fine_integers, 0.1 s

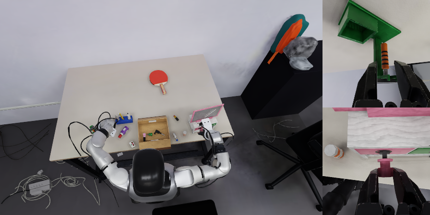R 291 -311 72, 54 13 -83, 22 -98 -2, 19. L 344 346 74, 20 62 -76, -95 31 1, 23. Camera -134 -40 1051, 54 -2 -84, -5 -100 -1
29113,-31067,7220,-29194,-3115,-8759,1927,34417,34632,7402,-14715,20416,5503,2309

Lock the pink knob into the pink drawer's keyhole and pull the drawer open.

29102,-31096,7262,-29245,-3092,-8735,0,34439,34604,7411,-14688,20416,5482,2424
